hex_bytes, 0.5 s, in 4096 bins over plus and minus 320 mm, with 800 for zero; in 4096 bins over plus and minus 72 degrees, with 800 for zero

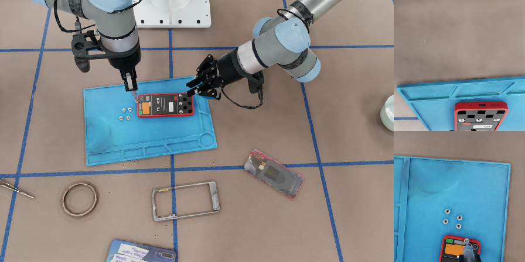R -131 694 439, 0 100 0, -23 0 97, 15. L 24 753 469, -72 70 -4, 6 0 -100, 22. Camera 805, 5 91 41, 100 -5 0

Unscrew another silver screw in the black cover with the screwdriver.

82680A7FB8017FF84AFFF800800800800800800BFE
